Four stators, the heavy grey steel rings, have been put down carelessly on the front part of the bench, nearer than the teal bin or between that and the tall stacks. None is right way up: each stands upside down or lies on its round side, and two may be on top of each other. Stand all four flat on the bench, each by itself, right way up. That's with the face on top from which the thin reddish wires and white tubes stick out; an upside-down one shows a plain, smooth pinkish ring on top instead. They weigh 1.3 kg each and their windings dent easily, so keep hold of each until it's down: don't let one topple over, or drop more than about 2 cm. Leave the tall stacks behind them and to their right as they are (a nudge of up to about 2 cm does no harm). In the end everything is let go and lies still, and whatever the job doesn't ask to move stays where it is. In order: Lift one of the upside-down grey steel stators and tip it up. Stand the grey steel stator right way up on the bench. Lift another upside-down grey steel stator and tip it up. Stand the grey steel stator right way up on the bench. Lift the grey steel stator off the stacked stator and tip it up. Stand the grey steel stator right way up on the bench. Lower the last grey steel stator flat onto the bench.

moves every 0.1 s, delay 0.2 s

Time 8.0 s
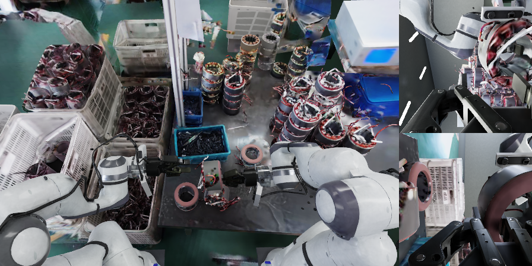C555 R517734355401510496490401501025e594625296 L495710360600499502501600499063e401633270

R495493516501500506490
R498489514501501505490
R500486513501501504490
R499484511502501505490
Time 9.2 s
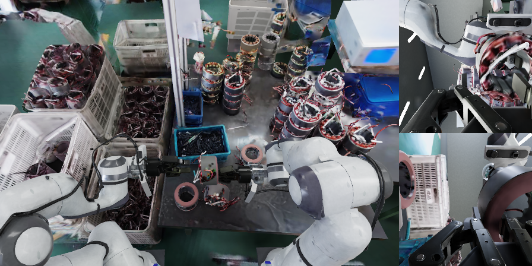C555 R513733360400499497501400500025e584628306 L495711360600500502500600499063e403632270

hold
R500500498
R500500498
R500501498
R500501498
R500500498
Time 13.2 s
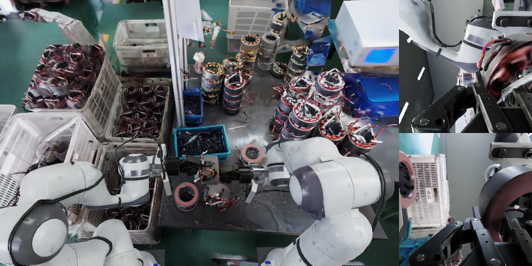C555 R513733360400499497501400501025e584628306 L514710361600500502500600498027e409629279

R502501499500499500540
R503503501500500499540 L500496500
R505505503500501498532 L500492500
R505508503500501498519 L500489500501501497490
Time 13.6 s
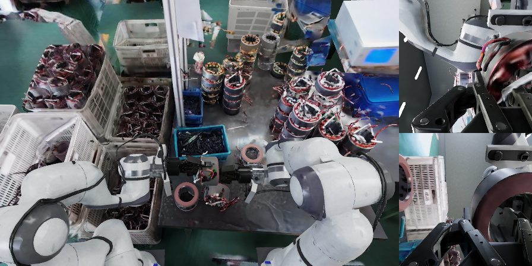C555 R513732359400498496502400500049e584628306 L514712361600502502498600498026e409629280

R506511503499501497506 L500486499501501496490
R505513502499501497500 L501485499501501496490
R504513500499500497500 L501485499501501496490
R501512499499500497500 L501485499501501496490
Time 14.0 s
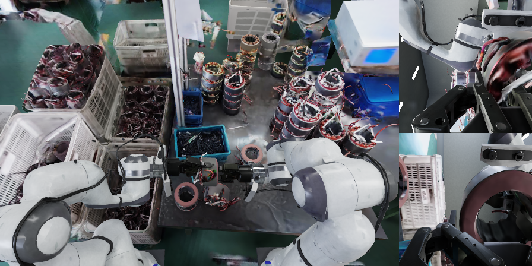C555 R513730360400497497503400499081e585628305 L514714361600503503497600497026e410629280

R504514498 L498485498501501496490
R509514499 L495485498
R521513500 L494488497500500500490
R532511502500500498500 L493490496500499502490
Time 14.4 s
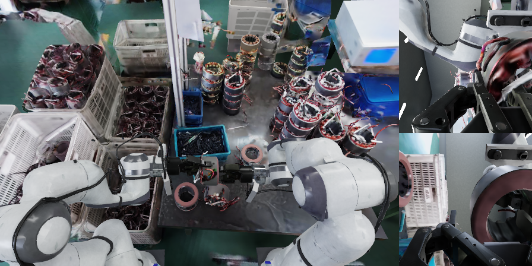C555 R514732360400499497501400500081e586628305 L515712361600501501499600498026e410629280

R549504504500501495500 L503496494498499509490
R561497504499502492500 L513502491497498515490
R573487505498505485500 L532510486496499524490
R579477505498507479500 L547516482496499529490
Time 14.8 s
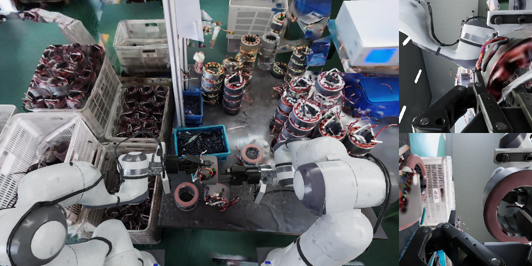C555 R525737359400504496496400502081e589628305 L514711362600505501495600500025e409629278

R583464504498509474500 L558521480496499534490
R584453502499511472500 L563524482496498537490
R584450501500512470478 L567527486496497538490
R584453499501512469478 L568532492497497539490
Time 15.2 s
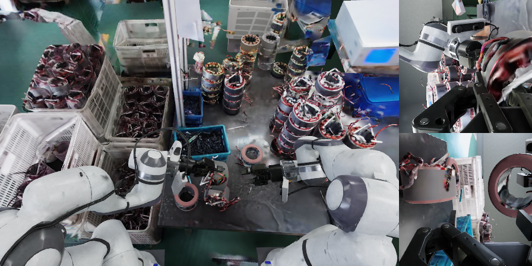C555 R551738359405530496470405510081e602625287 L527715356594533500467594500025e412628274

R583461499500511467479 L568542498498496539490
R583468499499510465500 L568553503499496539490
R584472501497509464500 L566563506500495538490
R585472503495507464500 L566570507500495536490
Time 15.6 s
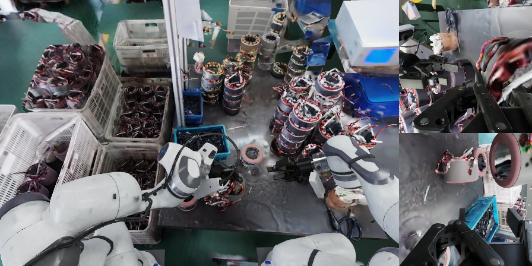C555 R579726358420560505442421517059e608630252 L545721347576565497435576499025e425625276

R586471502493507464500 L565573508501495534490
R587470501492506465500 L564574509501496533490
R587469501492506465500 L564573508501496531490
R586468500492506466500 L565573505499497531490
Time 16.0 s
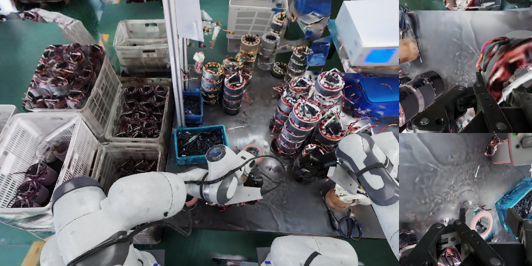C555 R608719357449586509418449528059e600633242 L562737343547588498412547498025e450625283

R576472501492505470500 L562572502499498528490
R566476502491505474500 L559572499499499526490
R548483503491503481500 L548567500500500521490e577555526
R534488505492502486500 L537563501501500517490e563552521
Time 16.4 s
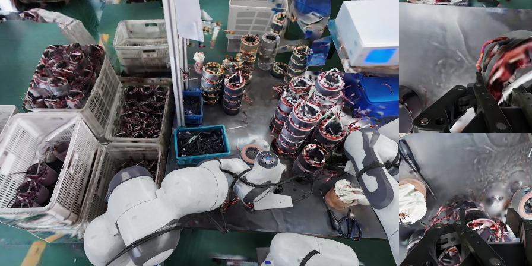C555 R632712355480598508409478536059e594632242 L575751343521598498402521496025e472631291

R518494507493500492500 L523552502501500511490
R507497507494499496500 L512542501501500507490
R501499507495499498500 L503530498500500505490
R499499507496499499500 L498521496500500504490
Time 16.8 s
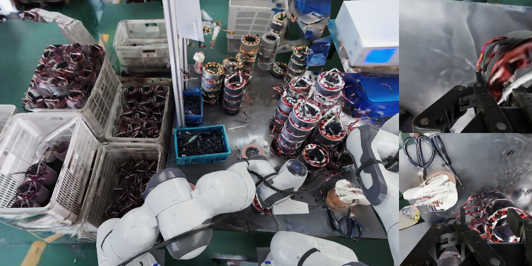C555 R646707354498600503409496541059e591631246 L588767342504600499400504496025e490645296

R498499506496498499500 L496517494500500504490
R498498506497498499500 L496516494500500504490
R498499505497498499500 L495517494500500504490
R499499503497499500500 L495518494500500504490
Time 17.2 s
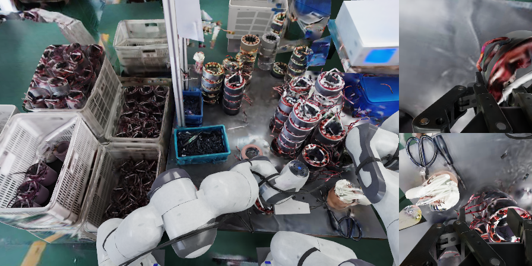C555 R646707355499600502409498541059e591630247 L589769343503600499400503496025e493647297

R499500501 L496518493500500503490
L499515494
L500510496
L502504499
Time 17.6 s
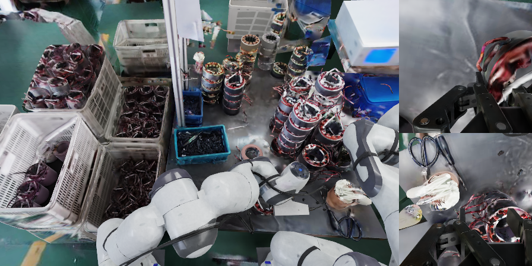C555 R646707356500600499408500540059e591629250 L588771342500600499400500496025e494648298

R498499499 L503498502
R498499499 L503496503
R497499499 L502496503
R497499500 L500497502
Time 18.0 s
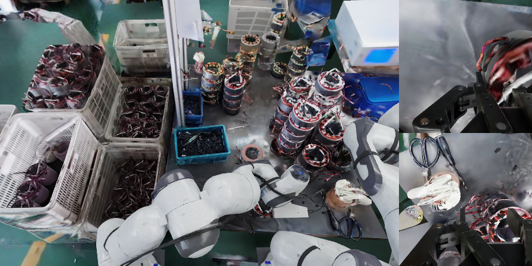C555 R646707356500600498409500540059e592629251 L587774341499600499400499496025e495649298

R497499500 L498499501
R497499500 L498499500
R497499500 L497499500
R497499500 L497499500
R497499500 L497499500
R497499500 L497499500
R498500499 L497499500
L498499500
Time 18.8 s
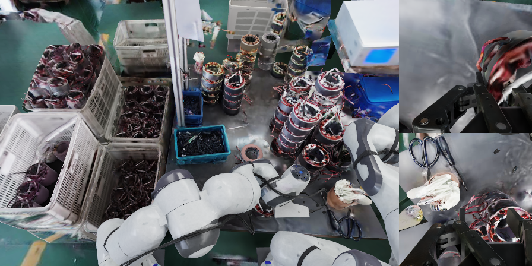C555 R646707356499600499409500541059e592629250 L589773342500600500400500496025e495649298

R499501499 L498499499
R499502499 L498499499
R499502499 L498499499
R499502499 L498500499
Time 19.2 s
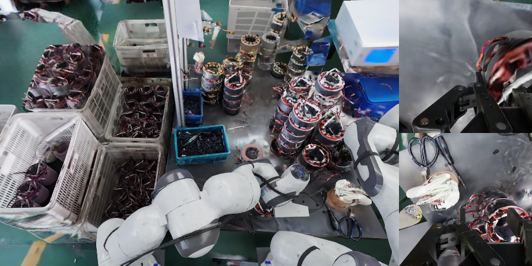C555 R646707356499600499408499540059e591629250 L589773342500600500400500496025e495649298

R499502499 L498506499
L498512500
L499522501
L500529502
L502530502
L504528503
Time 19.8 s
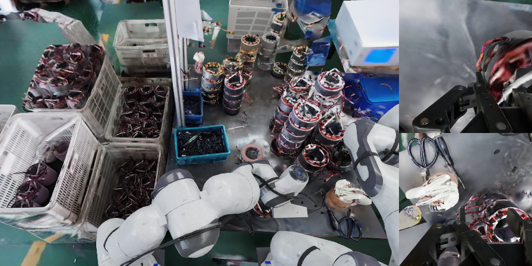C555 R646707356499600499408499540059e591629250 L587775342500600500400500496025e495649298

L505522503
L506516503
L506511503
L506507503
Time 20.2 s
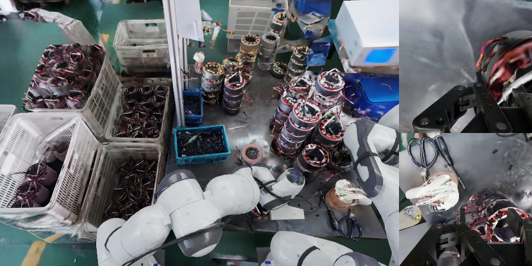C555 R646707356499600499408499540059e591629250 L586781342500600500400500496025e496651299

L506507502
L506507502
L506506502500501499527
L506505502500501499527
L506501502500501500527
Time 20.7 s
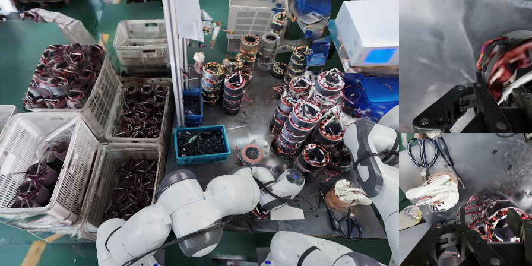C555 R646707356499600499408499540059e591629250 L586781342500600500400500496025e497651299

L503498501500501500518
L496492499499500502506
L492486498
R493499502501498503500 L487477508499498503500
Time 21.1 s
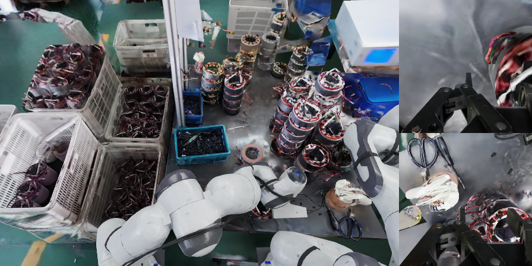C555 R646707356499600499408499540059e591629249 L590778343503600501400503496052e496651299

R485498503501497506500 L483472517499496503500
R467496504502494513500 L475476535498493503500
R452494504503491519500 L468484548498490503500
R433494504503487526500 L462495563497488503500
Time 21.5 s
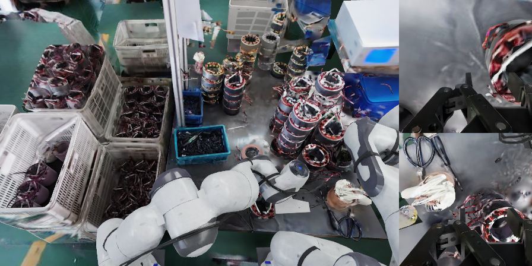C555 R643707357495600501408495538059e592629249 L589768347503600502400503493052e493648299

R422495505504485531500 L460504571497486503500
R416506505505484533500 L461509574496486502506
R416517505505484534500 L464511575496485502506
R418533504504484532500 L469513574495486501505
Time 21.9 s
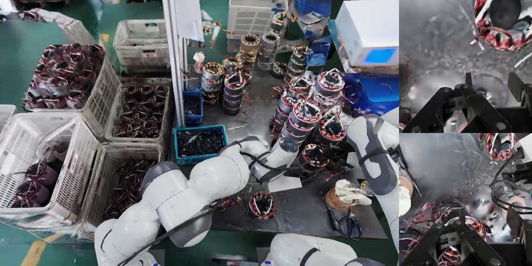C555 R627706359473596504408473528059e595630248 L580760365502600503402503482052e489645302

R422545504503485531500 L473516573494486500500
R434548506503487527500 L479518565494488500500
R445549509502489523500 L484520557494490500500
R463541510500492516500 L492522541494493500500
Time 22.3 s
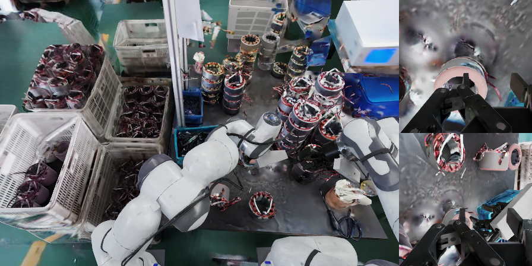C555 R597713361437578503423437507059e603630249 L566755393501600504407502464058e486648311

R475533510499495510500 L498523527495496499500
R489522510498497504500 L505524512495498499500
R498513509 L508524501495500499500
R503507508 L508524495494501500500
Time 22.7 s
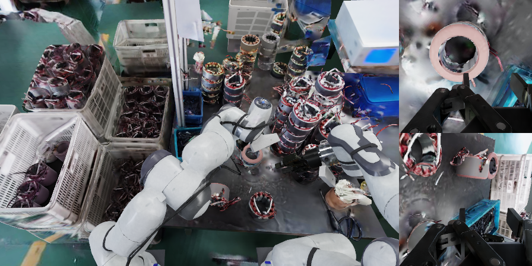C555 R584723362423564499436423498059e608628258 L561754408500600504411502455058e487653318

R505503508 L507524493494501500500
R506502508 L507524493494501500500
R506502508 L506524493495501499500
R505503507 L505522495496501499500
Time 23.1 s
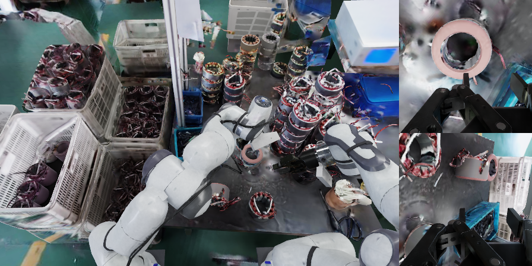C555 R582725362422563497437422497059e608627261 L561754410500600503411501454058e488655319

R504503506 L503516498
R502504504 L502508500
R501503502
L501496500
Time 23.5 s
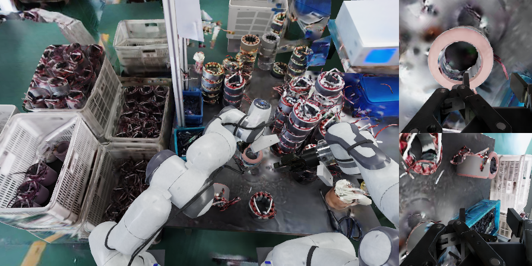C555 R584725364423563498437423498059e608627262 L563761408500600499411500455058e489658321

L500495499
R498499499 L499496498
R498498499 L498498497
R499498499 L498498497
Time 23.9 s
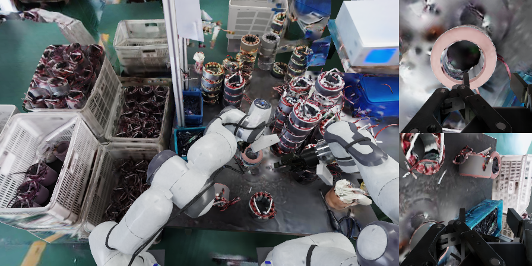C555 R584726364423564497436423499059e608626265 L563761409501600499411500455058e490659321

R499498498 L498498497
R499498498 L498498497
R499498498 L498499497
R499498498 L497499497
R499498498 L497500497
R499498498 L497501497
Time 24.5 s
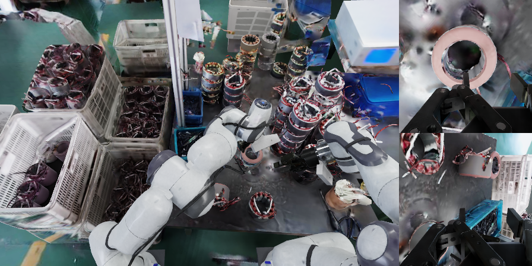C555 R584726364423564497436423499059e608626265 L564760409501600500411501455058e490659321

R499498498 L498501497
R500498498 L499501498
R500498498
R500498498
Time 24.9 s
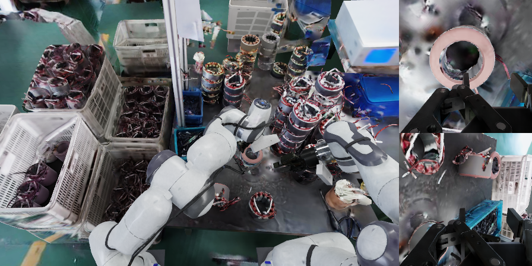C555 R584726364423564497436423499059e608626265 L563760408501600499411500455058e490658320

R500498498
R500499498
hold
hold
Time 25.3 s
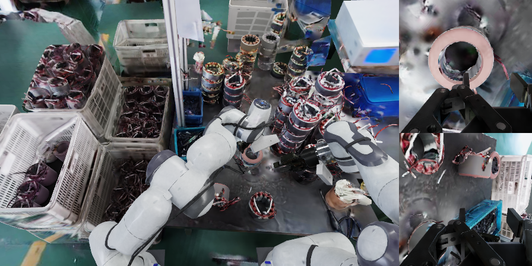C555 R584726364423564497436423498059e608626265 L563760408500600499411500455058e489658320

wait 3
L500505500
L499510498
L498523495
L497535492
L498544493
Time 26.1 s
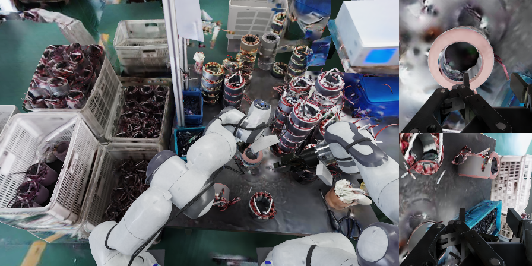C555 R584726364423564497436423499059e608626264 L562761408501600499411500455058e490658320

L500549495
L502547499
L504543501
L505532503
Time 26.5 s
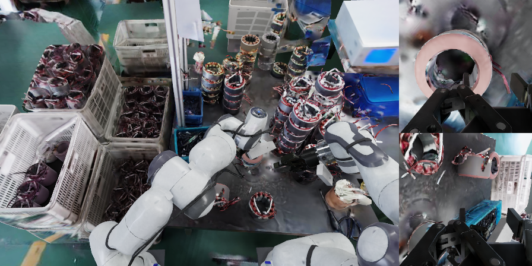C555 R584726364423564497436423499059e608626264 L561772405500600499411500455058e491659320

L505522503
L505515503
L505511504
L506508503
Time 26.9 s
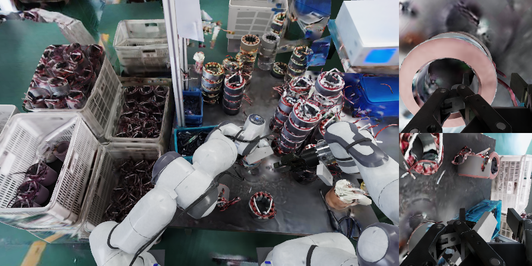C555 R584726364423564497436423498059e608626264 L560781405500600500411500454058e492663322

L506508503
L506506503500501499460
L505504503500501499460
L505504503500501499460
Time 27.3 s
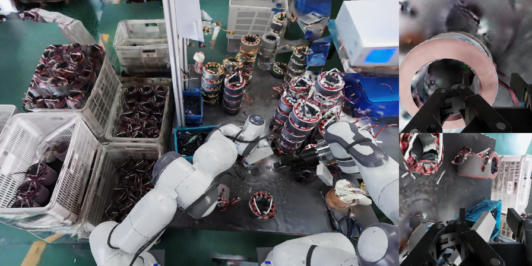C555 R584726364423564497436423498059e608626264 L560781405500600500411500454057e493663322

L505505503500501500460
L503501501499501500475
L503497501499501500476
L503488501499501500476
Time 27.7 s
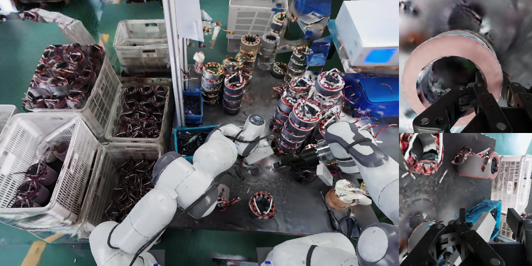C555 R584726364423564497436423498059e608626264 L561781406501600500411501454024e493663322

L503478501
L502465500499502498490
L502451499500502496490
L500440496502503490490
L498431493504504484490
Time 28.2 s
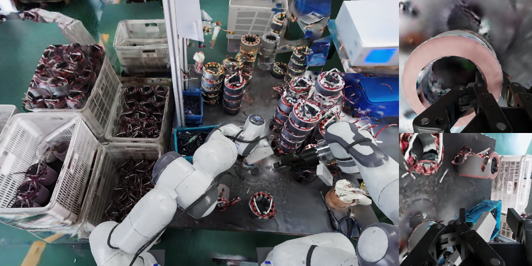C555 R584726364423564497436423498059e608626264 L561781405500600500411500454024e493663322

L493429488507506475490
L488431483509507469490
L483436478510508466490
L479439475511508465490
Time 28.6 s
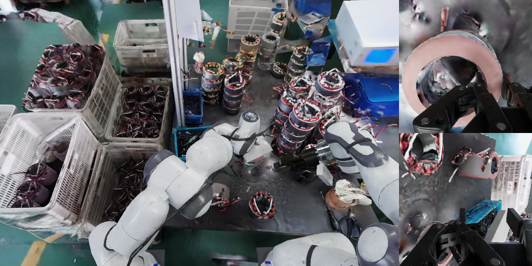C555 R584726364423564497436423498059e608626264 L561771404514599502410514458024e486654319

R500492500500500500505 L479441476512508466490
R500492500500500500505 L485448484511506476490
R500485500500500500505 L489448488512505477490
R500486500 L498450495510503482490
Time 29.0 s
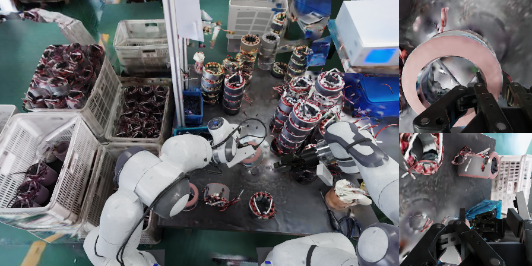C555 R584726364423564497436423499059e608626264 L556763397544590504417543464024e472641315

R497475502500500503500 L502446496511505477490
R497478502499500503500 L505448499510504481490
R495469504499499506500 L502443496511505475490
R484464510499499514500 L500437492511507470490
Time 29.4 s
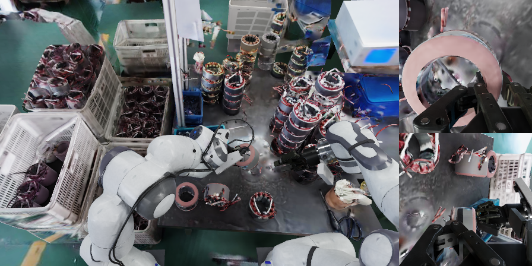C555 R583722364423563498437423499064e608627261 L550760392561579508426560471024e464636312

R474459517498499522500 L499431488513509464490
R460467527498500534500 L496427487514509461490
R452479535497500542500 L495424487515508460490
R454497540498499541500 L494426488515508459490
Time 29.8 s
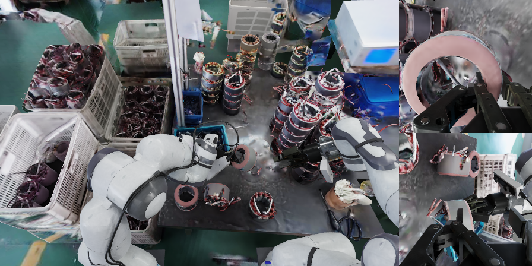C555 R578712365415552498448415499064e609627261 L547755387579561508441578478024e458633310

R460512544498499537500 L494429488515507459490
R471520542499499526500 L495435491513506462490
R479522539500499518500 L496441494512505465490
R490519532501500509500 L500450500510504471490
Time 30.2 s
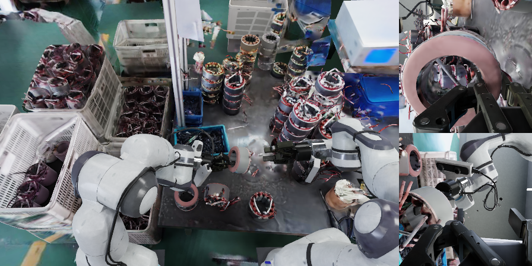C555 R565704369401515497485401501064e610625275 L543748381594535505466593488024e452632309

R497511526502501504500 L503457505509503475490
R502504521504502501500 L506461509506502481490
R503498518504502501500 L507462512505501485490
R503497516504503502500 L508461513504501488490
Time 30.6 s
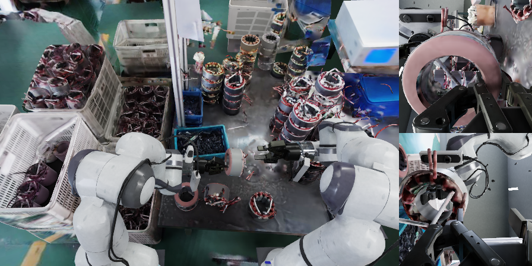C555 R559710374400500495500400504064e600626299 L539743376599512503488599496024e449633313

R502498515504503502500 L509458514504501488490
R502501512503502501500 L509457514504501488490
R501504508 L509457514504501488490
R499506505 L508461513504501490490
